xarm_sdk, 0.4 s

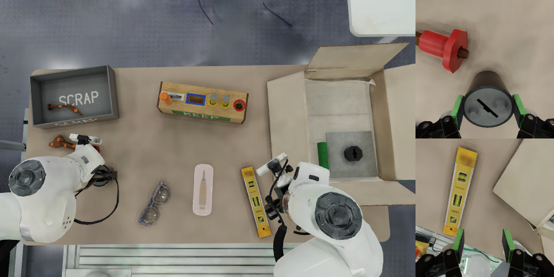R 370 -201 141, 0 -1 -100, 51 -86 0, 58. L 423 347 49, 0 0 -100, 1 -100 0, 71. Camera 445 -2 904, 11 1 -99, 1 -100 -1
right.set_servo_cartesian([370.3, -201.0, 140.9, 179.8, 0.4, 30.7])
right.set_gripper_position(562)
left.set_servo_cartesian([423.3, 347.1, 48.8, 179.9, -0.1, 0.5])
left.set_gripper_position(692)

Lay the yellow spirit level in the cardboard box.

right.set_servo_cartesian([355.1, -168.1, 106.5, 179.7, 0.1, 21.9])
left.set_servo_cartesian([423.4, 347.1, 48.8, 180.0, -0.1, 0.5])
left.set_gripper_position(299)
